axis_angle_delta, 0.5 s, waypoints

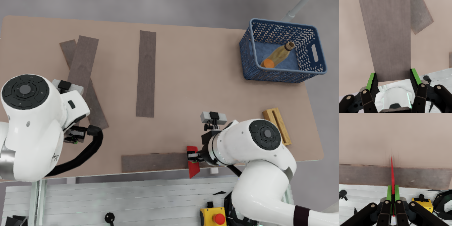R 254 -54 59, 0 13 -99, 2 -99 -13, 4. L 317 353 104, 1 0 -100, -16 -99 0, 64. Camera 146 208 857, 31 -21 -93, -5 -98 20

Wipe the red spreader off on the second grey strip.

right position: 2.8 -8.5 5.9; rotation: -0.65 -0.04 0.76 3.6; gripper: 0.0
left position: 1.4 -10.6 -0.6; rotation: 0.05 -0.07 1.00 2.3; gripper: 2.4
